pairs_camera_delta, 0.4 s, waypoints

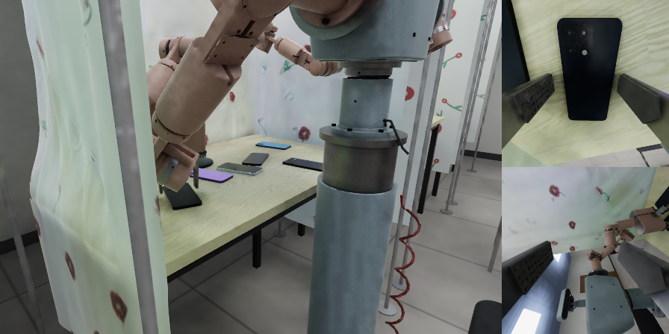R -63 -475 949, -44 27 -85, 16 96 22, 82. L -187 47 791, 0 95 30, 91 -12 40, 82. Camera 315, 0 -95 -30

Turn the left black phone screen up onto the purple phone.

R: position x=+0 y=+5 z=+0 rotation rx=+0.4 ry=+0.0 rz=-0.7 | L: position x=+4 y=+7 z=+4 rotation rx=+0.1 ry=-0.1 rz=-0.2
